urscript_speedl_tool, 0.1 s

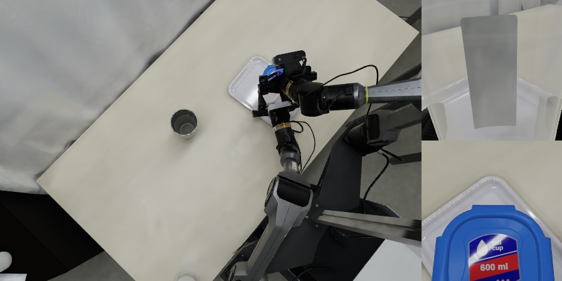R 200 768 338, -14 78 61, 97 0 22, 99. L 203 899 336, -22 16 96, 98 1 22, 66. Camera 965, -1 98 18, 100 1 0

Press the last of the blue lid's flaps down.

speedl(in_tool([-0.004, 0.088, -0.162, 0.54, 0.04, -0.60]), a=5) # right
rq_move(0) # right
speedl(in_tool([-0.003, 0.002, -0.001, 0.00, 0.00, 0.00]), a=5) # left
rq_move(1) # left
